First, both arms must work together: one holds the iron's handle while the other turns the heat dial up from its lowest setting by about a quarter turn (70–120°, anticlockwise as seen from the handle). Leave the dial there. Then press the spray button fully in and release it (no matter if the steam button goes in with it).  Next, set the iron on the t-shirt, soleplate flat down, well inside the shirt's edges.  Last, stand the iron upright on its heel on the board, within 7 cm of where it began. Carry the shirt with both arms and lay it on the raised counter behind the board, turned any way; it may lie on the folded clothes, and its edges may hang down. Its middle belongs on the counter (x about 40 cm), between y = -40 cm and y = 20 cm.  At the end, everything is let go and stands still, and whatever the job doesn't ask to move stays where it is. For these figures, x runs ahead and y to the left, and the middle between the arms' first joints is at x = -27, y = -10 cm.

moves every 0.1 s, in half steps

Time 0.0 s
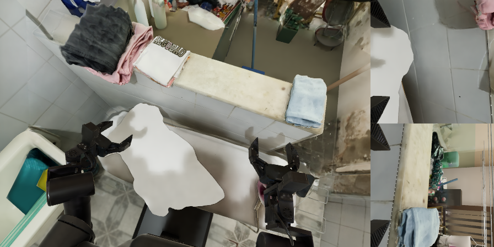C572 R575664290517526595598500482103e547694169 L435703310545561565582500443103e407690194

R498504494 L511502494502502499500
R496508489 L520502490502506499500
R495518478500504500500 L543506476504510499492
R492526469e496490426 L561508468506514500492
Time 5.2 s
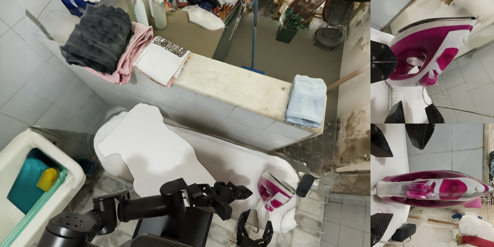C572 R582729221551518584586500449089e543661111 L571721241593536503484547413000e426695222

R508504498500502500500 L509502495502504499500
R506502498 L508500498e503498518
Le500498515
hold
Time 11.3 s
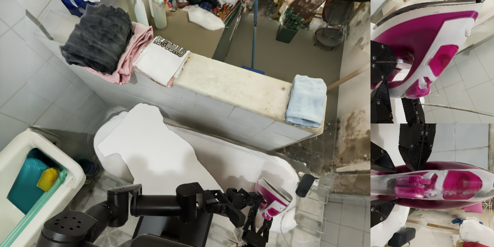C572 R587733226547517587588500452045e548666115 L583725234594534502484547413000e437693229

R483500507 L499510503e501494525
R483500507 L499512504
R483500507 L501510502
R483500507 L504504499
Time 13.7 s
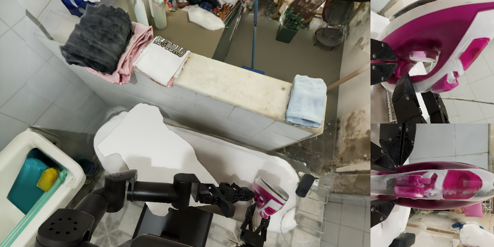C572 R585733228544517588589500455045e547666115 L577735238593536494478545414011e433690241

R504500499 L479516488495520506520
R504500499 L489508491497512503507
L490506495498510501526
L489506487496512501525
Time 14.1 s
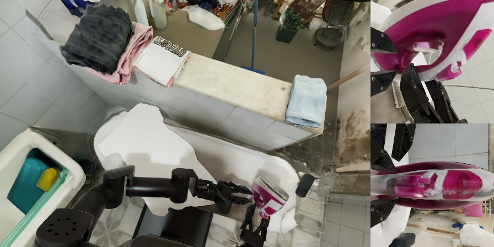C572 R585733228544517588589500455045e547666115 L574737235591537484468542415036e432688244

L489510491497510503519
L493506492496508501507
L493504492498508501500
L493506492498508501500
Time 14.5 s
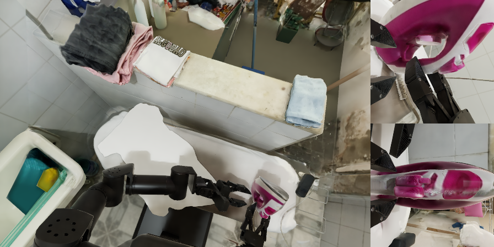C572 R585733228544517588589500455045e547666115 L572739233590538478462540416048e432688246

L493504492498508501500
L494506494499508503500
L496500495
hold
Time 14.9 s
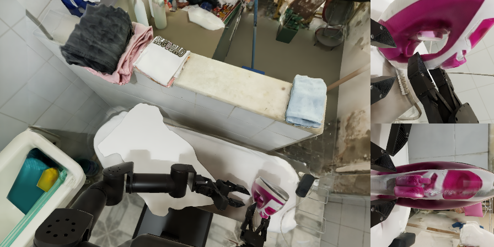C572 R585733228545517588589500455045e547666115 L571740233588539474459538417048e433687247

L501498496
L501498497
L501498497
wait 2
R500500500500500500515
R500500500500500500515
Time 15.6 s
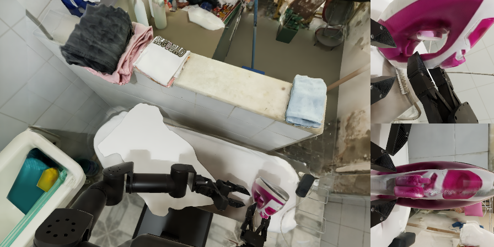C572 R585733227545517588589500454049e547666115 L571740232588539474458538418048e433687247

R500500500500500500514
R494502502500498500506
R494502502
R496502501
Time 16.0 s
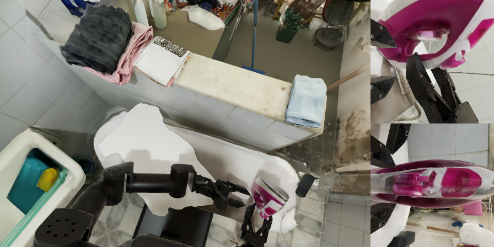C572 R585733227545517588589500454059e547666115 L571740232588539474458538418048e433687247

R496500501
hold
R493492490
R487484479502500499500
R480474458503502497500 L511500494
R477466446505504496500 L520502491
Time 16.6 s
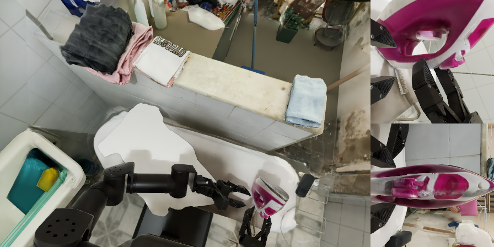C572 R582728222545514588589500454059e545663112 L572740232588539473458538418048e435687246

R476466443506504498490 L539502484
R476466445504502499490 L552504479500502500500
R485472459501502497462 L559502473
R494478473499502498466 L555502474
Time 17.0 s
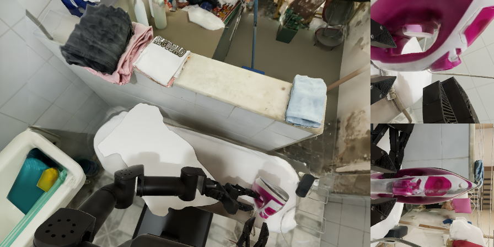C572 R577722214546511588588500453034e541657108 L582741228588539472458538418048e444687244

R498484486500502500476 L534500483
R500490492500500500473 L524500490
R500490494500500500479 L523504493
R504492499500500500488 L517502493
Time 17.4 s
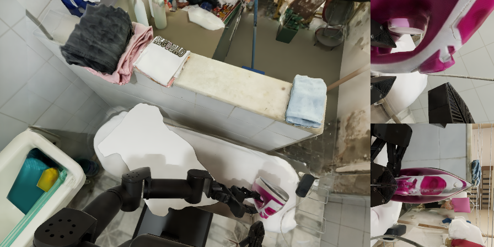C572 R577720212546511588588501453000e541655107 L588741225588539472457538418048e450686242

R506496505 L506502498
R508498506 L499502503500502500460e504494511
R509498508 L499502503500502500460e504492513
R509498510 L498504501503502501462
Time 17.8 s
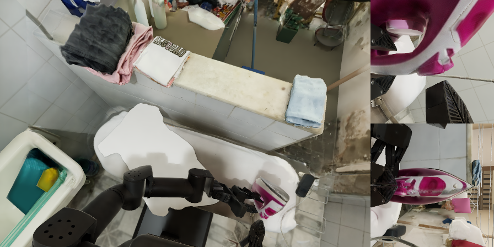C572 R577720214546511588588500453000e542655107 L588741225588538471457538418038e451686243

R509498510 L498504501503500501463
R510498512 L498504501500500500463
R510498512 L498504501
R510498512 L498504501
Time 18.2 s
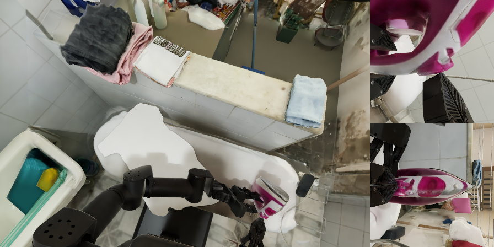C572 R578720216546511588589500454000e543655107 L588741225588538472457538418038e451686243

R512496511
R512496513
R512496513
R512494513
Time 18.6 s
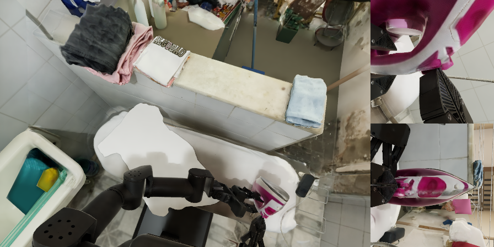C572 R578720217546511588589500454000e543656108 L588741225588538472458538418038e451685243

R513494508 L497504499e501494510
R512494505 L497504497e501496510
R509494503 L496504495
R509494503 L496502495
